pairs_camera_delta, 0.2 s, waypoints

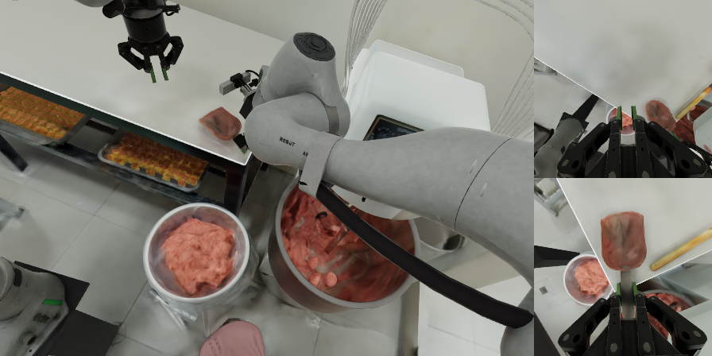R -50 -86 736, -36 33 87, 66 -57 49, 24. L -259 -249 693, -13 46 88, 93 -25 26, 22. Camera 1423, 16 -54 -83

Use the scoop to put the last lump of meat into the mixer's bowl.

R: position x=-1 y=-1 z=-1 rotation rx=+0.1 ry=-0.1 rz=+0.1 grip=-24 | L: position x=+0 y=+0 z=+0 rotation rx=+0.1 ry=+0.0 rz=+0.0 grip=-1
